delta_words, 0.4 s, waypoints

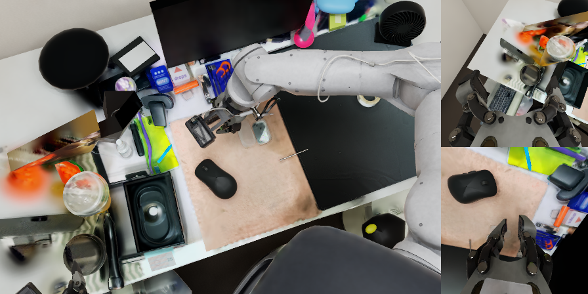R -10 1082 327, -36 91 -19, -58 -6 82, 23. L -335 931 -43, -57 57 59, 73 2 68, 121. Camera 1162, 0 97 25, 100 0 0

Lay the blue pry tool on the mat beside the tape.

R left 111 down 12 near 30 tipaway 1 ccw 18 tipleft 3 close 5
